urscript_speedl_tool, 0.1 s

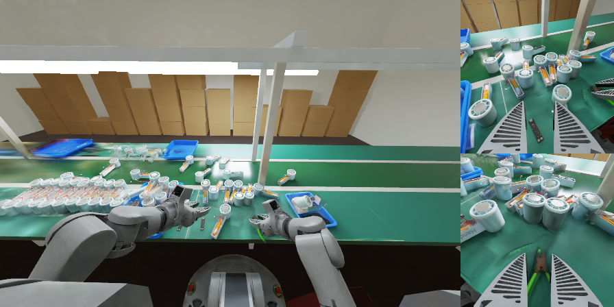R 132 619 415, -33 72 61, 88 0 47, 45. L -122 507 399, 33 66 68, 90 0 -43, 54. Base. Camera 638, 0 50 87, 100 -1 0

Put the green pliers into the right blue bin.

speedl(in_tool([-0.002, 0.004, -0.001, 0.00, 0.00, 0.00]), a=5) # right
rq_move(167) # right
speedl(in_tool([0.000, 0.000, 0.000, 0.00, 0.00, 0.00]), a=5) # left
rq_move(138) # left
set_base([0.000, 0.000, 0.00])
